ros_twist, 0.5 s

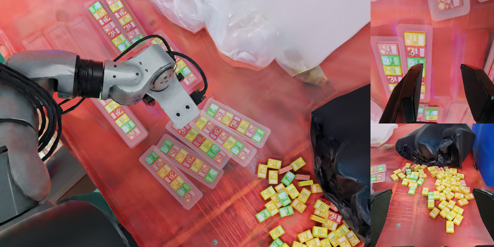R 165 -139 171, 93 18 -32, 19 -98 2, 82. L 237 230 51, -1 -1 -100, -99 -15 1, 39. Camera 165 7 933, 10 17 -98, 87 -50 0

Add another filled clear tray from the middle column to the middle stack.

right_twist: {linear: {x: 0.000, y: 0.000, z: 0.000}, angular: {x: 0.00, y: 0.00, z: 0.00}}
right_gripper: {position: 0.082}
left_twist: {linear: {x: 0.056, y: -0.029, z: -0.004}, angular: {x: 0.00, y: -0.01, z: -0.01}}
left_gripper: {position: 0.039}
